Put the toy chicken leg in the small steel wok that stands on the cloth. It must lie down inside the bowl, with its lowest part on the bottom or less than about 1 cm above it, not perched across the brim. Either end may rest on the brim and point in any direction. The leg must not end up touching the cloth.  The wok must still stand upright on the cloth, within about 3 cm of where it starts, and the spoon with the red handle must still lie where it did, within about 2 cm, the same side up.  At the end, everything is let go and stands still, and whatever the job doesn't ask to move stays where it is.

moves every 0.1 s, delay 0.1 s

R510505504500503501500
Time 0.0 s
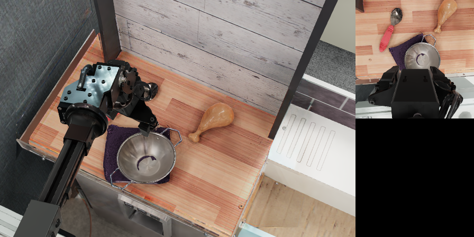C565 R482676330508599509413503549050

R521507509500505499500
R535515514499513501500
R544518519500519502500
R550523519499524503500
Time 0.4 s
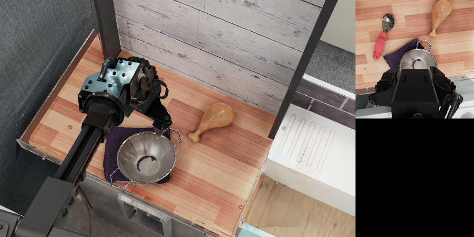C565 R492682335507600504420503560050

R549523519499526504500
R548525518499525504500
R547527518499523503500
R541526515499516502500
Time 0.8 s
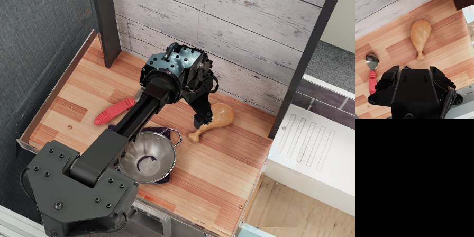C565 R509693343502600501445500584050

R534525513499511502500
R523519509500506501500
R515515505
R508506502
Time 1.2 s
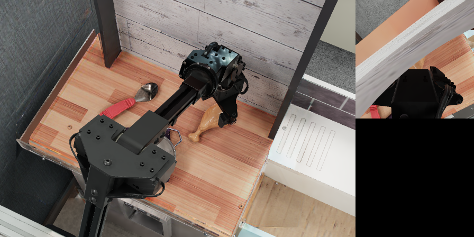C565 R517703347498600498453501589050

R506499503
R505495502
R505495502
R505495502
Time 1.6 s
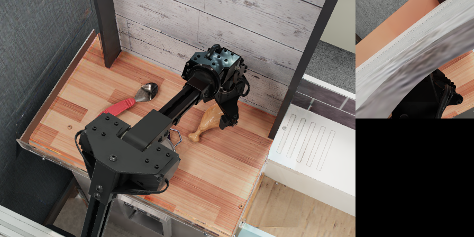C565 R518703347498600498454501589050

R504495502
R504496501
R502498501
R502498501
hold
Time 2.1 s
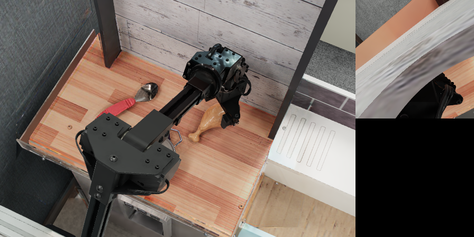C565 R518703347499600499454500589050

hold
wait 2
R500509499
R499517499499501500500
R498520499
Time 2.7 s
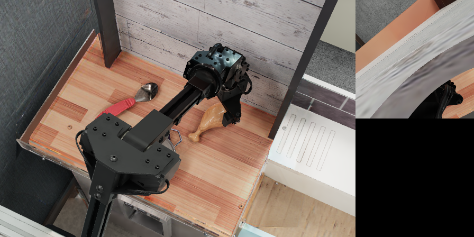C565 R519704348501600502454499589050

R498521499
R497517499
R497514498
R497509498499500501494
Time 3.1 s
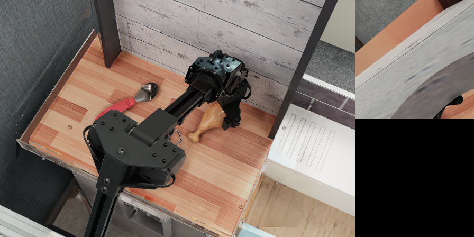C565 R519710349501600502455499589050

R497505499499500501494
R498502500500500500488
R498503499499500500488
R497503499499499501488
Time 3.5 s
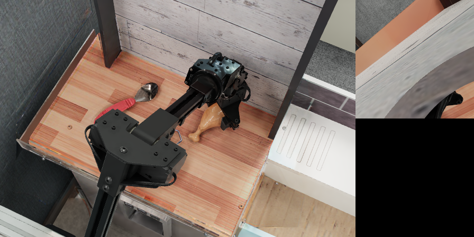C565 R519710349501600502455499589042

R498502499499500501494
R498502498499500500494
R498502499499500500494
R498501500500500501504
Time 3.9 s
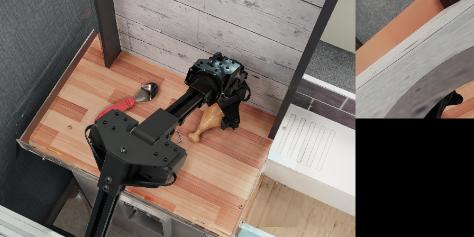C565 R519710348500600502455499589042

hold
R499502499
hold
R502489499
R504477500
R496462497500500501500
R490452493500500502500
R476452487498500508500
R462459482495500516500
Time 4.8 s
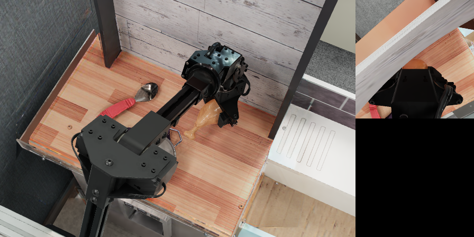C565 R515697344494600496456501590042

R453473476493499520500
R452482475493499521500
R453495476494499517500
R456504478496498513500
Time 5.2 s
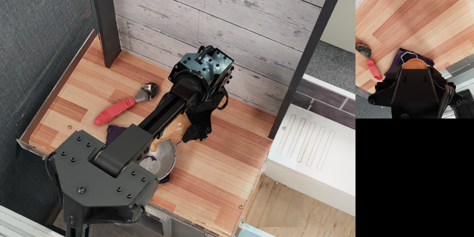C565 R498691332466593483458501591042

R466516485499498507500
R478523491
R489523498
R494521501
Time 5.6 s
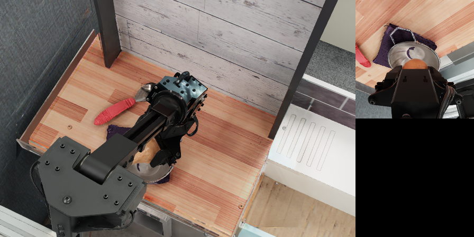C565 R488699325461590480456501590042

R497516503
R498511502
R499504503
R500500504
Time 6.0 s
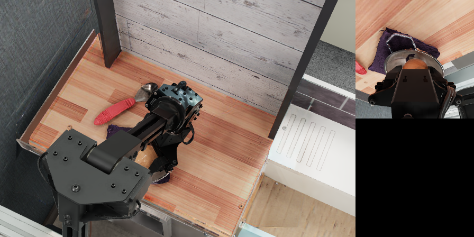C565 R487704325461590480456501590042

R500498504
R500498504
R500498504
R500498504
R500498503
R500499502
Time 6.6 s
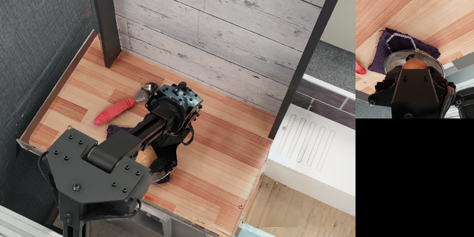C565 R487704325460590480456500590042

hold
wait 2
R499500500500500500514
R500500501500500500509
R500500501500500500507
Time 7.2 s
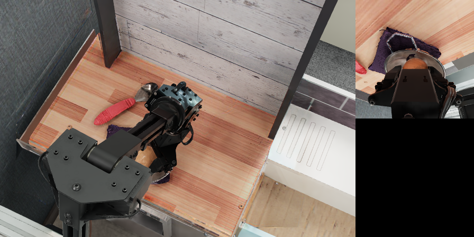C565 R486704325460590480456500590049

hold
hold
hold
R505489502
R509478502500501499500
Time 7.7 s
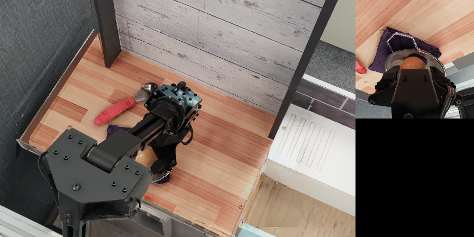C565 R487704326460590480456500590049

R512470502
R513465502
R509469501
R508473499
